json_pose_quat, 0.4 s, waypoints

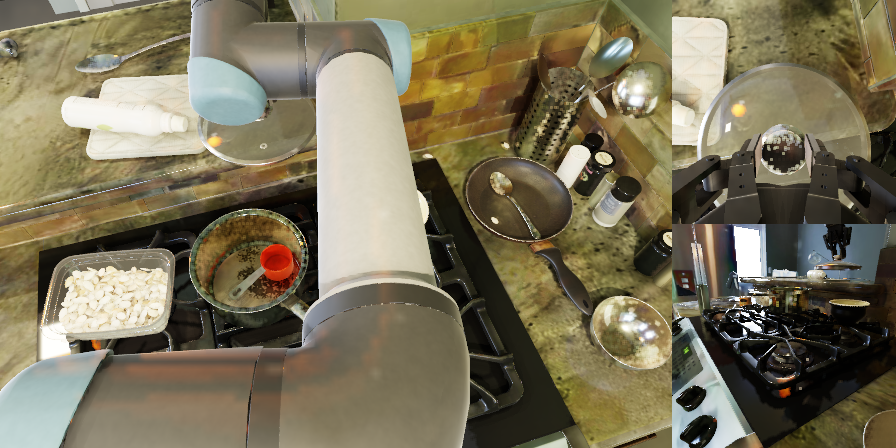R 769 -50 282, 31 -4 -95, -16 -99 -1, 37. Camera 159 -3 827, 53 -15 -83, -28 -96 0
{"arm": {"position": [0.769, -0.050, 0.282], "rotation": [0.009, 0.984, -0.081, 0.161], "gripper": 0.037}}

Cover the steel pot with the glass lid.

{"arm": {"position": [0.619, -0.002, 0.265], "rotation": [0.010, 0.983, -0.080, 0.167], "gripper": 0.017}}
